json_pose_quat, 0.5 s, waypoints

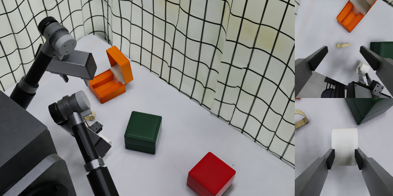R 332 69 70, 35 -1 -94, 0 -100 1, 31. L 412 218 198, 23 11 -97, 43 -91 0, 64. Camera -55 -454 1092, 48 40 -78, 64 -77 0
{"right": {"position": [0.332, 0.069, 0.070], "rotation": [0.003, 0.984, 0.000, 0.176], "gripper": 0.031}, "left": {"position": [0.412, 0.218, 0.198], "rotation": [0.028, -0.968, -0.216, -0.127], "gripper": 0.064}}

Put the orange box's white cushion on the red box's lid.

{"right": {"position": [0.335, 0.070, 0.101], "rotation": [-0.002, 0.985, 0.003, 0.175], "gripper": 0.023}}
